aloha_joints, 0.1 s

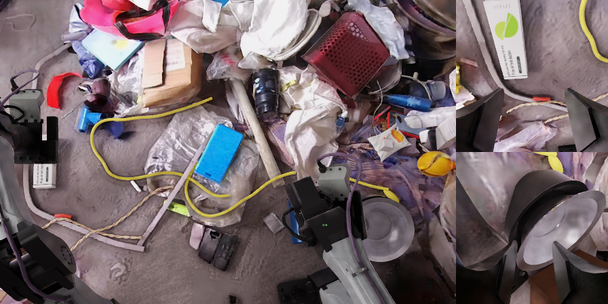R joints 12 54 36 -64 46 19, 132 -319 103, 24 -68 -69, -26 -73 63, 43. L joints 17 117 108 -67 8 27, 402 350 127, 27 -6 -96, -19 -98 1, 74. Camera 60 -18 1040, 29 -5 -96, -18 -98 0
[0.304, 2.036, 1.887, -1.174, 0.139, 0.480, 0.85, 0.214, 0.948, 0.620, -1.113, 0.804, 0.325, 0.49]

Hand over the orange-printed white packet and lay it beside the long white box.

[0.304, 2.036, 1.887, -1.174, 0.139, 0.480, 0.85, 0.221, 0.932, 0.615, -1.091, 0.790, 0.338, 0.50]
